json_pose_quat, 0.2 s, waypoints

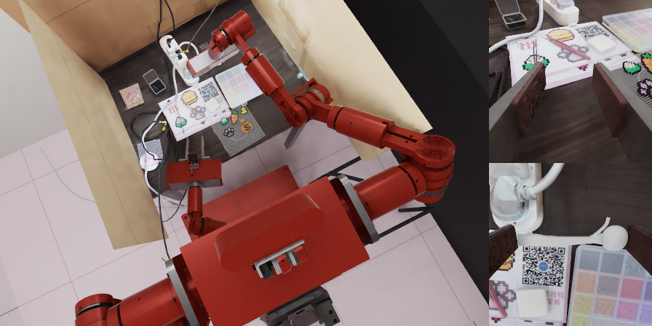R 586 -94 79, 28 7 -96, 13 -99 -3, 88. L 376 57 67, 84 -32 -43, -35 -94 1, 38. Camera 72 25 1142, 16 -7 -99, -43 -90 0
{"right": {"position": [0.586, -0.094, 0.079], "rotation": [0.025, -0.987, -0.064, -0.146], "gripper": 0.088}, "left": {"position": [0.376, 0.057, 0.067], "rotation": [0.099, 0.834, -0.145, 0.523], "gripper": 0.038}}

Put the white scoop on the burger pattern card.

{"right": {"position": [0.565, -0.058, 0.074], "rotation": [0.024, -0.988, -0.056, -0.142], "gripper": 0.083}, "left": {"position": [0.377, 0.057, 0.067]}}
